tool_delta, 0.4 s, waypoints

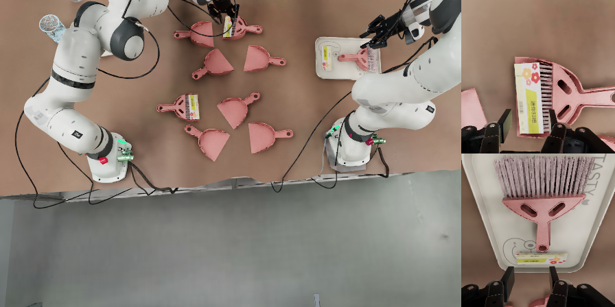R 570 1038 731, -54 84 3, -4 1 -100, 48. L -25 1095 884, 16 99 2, 97 -16 -17, 51. Camera 1161, -1 98 22, 100 1 0

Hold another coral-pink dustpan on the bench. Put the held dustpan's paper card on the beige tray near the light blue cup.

R490511487498499501501 L499500499500500500501
